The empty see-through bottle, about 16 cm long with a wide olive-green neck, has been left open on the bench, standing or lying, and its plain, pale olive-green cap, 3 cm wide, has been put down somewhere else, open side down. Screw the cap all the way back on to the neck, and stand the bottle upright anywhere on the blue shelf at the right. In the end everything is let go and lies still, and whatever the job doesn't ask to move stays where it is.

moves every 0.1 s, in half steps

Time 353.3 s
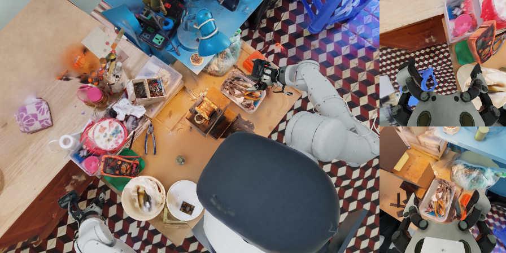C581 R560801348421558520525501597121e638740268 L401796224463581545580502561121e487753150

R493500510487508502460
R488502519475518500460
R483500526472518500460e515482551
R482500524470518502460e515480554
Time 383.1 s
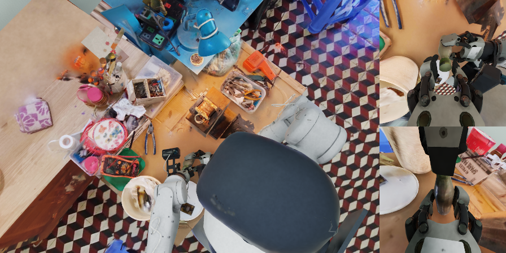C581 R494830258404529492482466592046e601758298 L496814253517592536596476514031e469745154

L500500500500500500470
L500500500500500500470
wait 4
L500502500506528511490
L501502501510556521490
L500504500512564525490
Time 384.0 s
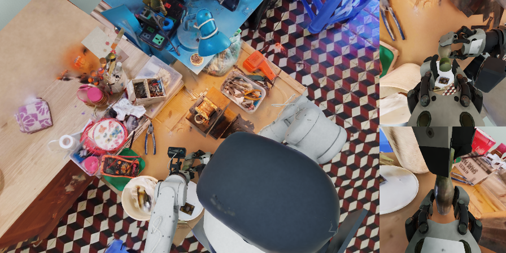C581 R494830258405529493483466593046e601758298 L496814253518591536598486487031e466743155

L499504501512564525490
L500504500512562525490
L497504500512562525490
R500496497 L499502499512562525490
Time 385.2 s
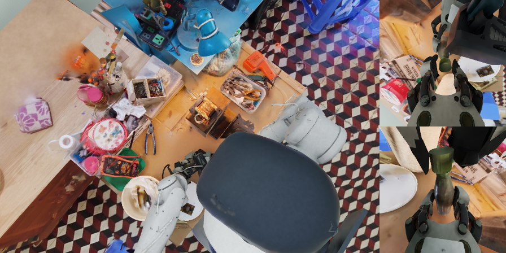C581 R494831259405529493483466592046e601758299 L497816253519591537549524416032e458737160

R498494493
R498494493
R498496493
R497496492 L500502500500500500520
R497496492 L500502500500500500520
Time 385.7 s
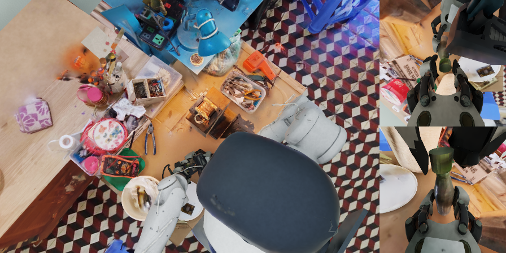C581 R494830258404528493483466592046e601758299 L497816253519591537549524416041e458737160

R498496493 L500502500500500500516
R503504500
R504504501
R503506503
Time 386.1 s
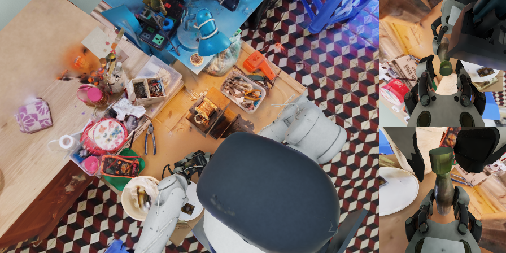C581 R494829257404527492483466593046e601758298 L497816253519591537549524416050e458737159

R503508503
R504508504 L494474489
R504508504 L488446480
R530500512499504499490 L483434478
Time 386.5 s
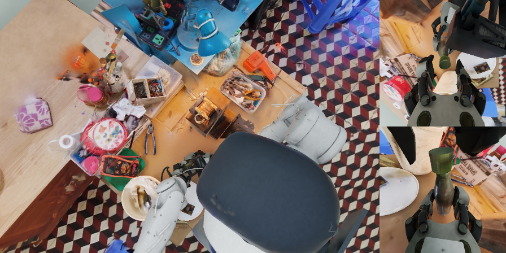C581 R494829257404527492483467593046e602758299 L496809250519591536549523416050e456734157

R557492522497506500490 L483434478
R571494530496506499490 L489460486
R571494533497506497490 L493486496
R571492533499506499490
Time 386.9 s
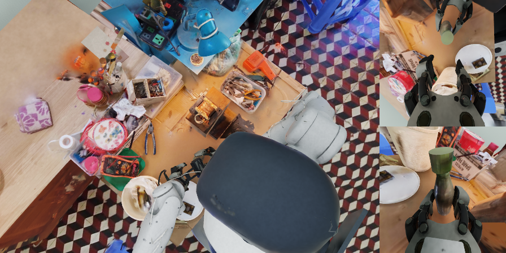C581 R506825261403525495487469594046e610753302 L494803248519591537549524416050e455731153

R573490532497506500490
R571492533497506497490
R570492534497506497490
R568488536497506500490e550464504
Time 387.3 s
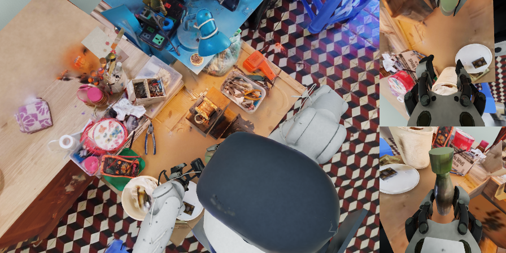C581 R519821267403523497490472596046e618746305 L494803248519591537549524416050e455731153

R570490537499506499490e548462502
R568492542497508497490
R566490544497506497490
R560488547499506499490
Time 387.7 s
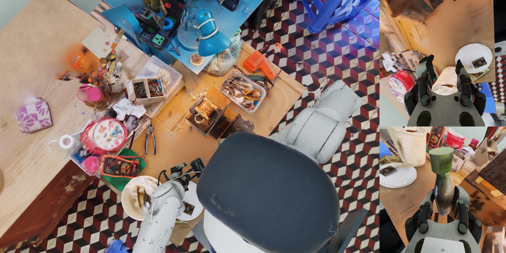C581 R530818273402522500494474597046e625740306 L494803248519591537549524416050e455731153

R559488549497506500490
R554488553497506500490
R550488557497506497490
R546486562497506497490
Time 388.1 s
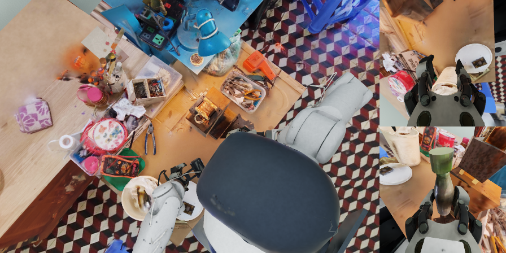C581 R541813284402520504500478598046e630731311 L494803248519591537549524416050e455731153

R542484563497504500490
R538486565497504500490e514462514
R536486569499506499490e511464514
R535488570499508499490
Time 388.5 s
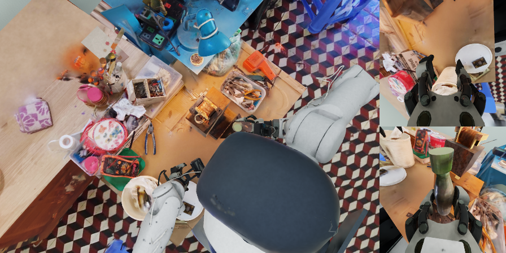C581 R547809296402518507504481598046e632724314 L494803248519591537549524416050e455731153

R531486569499506499490
R528486572499506499490
R526486573499506499490
R521486573499504501490
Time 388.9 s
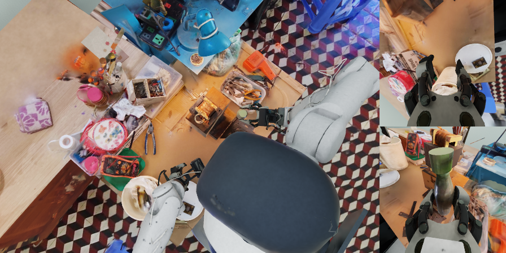C581 R552805309402517511508485599046e631718318 L494803248519591537549524416050e455731153

R519486575499504501490
R518486576499506499490
R514484575499506499490
R511482575500506500490
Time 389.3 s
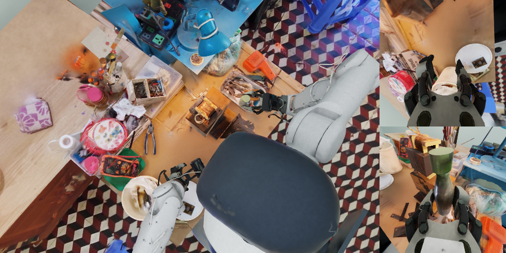C581 R554801321402516514512488599046e630714321 L494803248519591537549524416050e455731153

R509482576500506500490
R507480576499506501490
R504480576499506501490
R501480576499508501490
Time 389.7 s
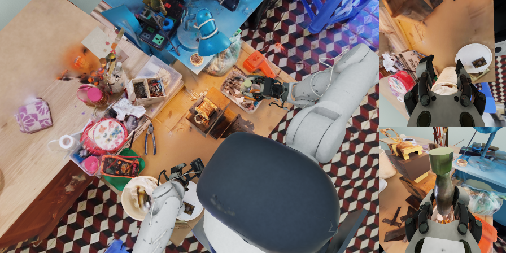C581 R555797337403514518517492598046e628709324 L494803248519591537549524416050e455731153

R500478578499508501490
R497478578499506501490
R494478578500506500490
R491478578500508500490
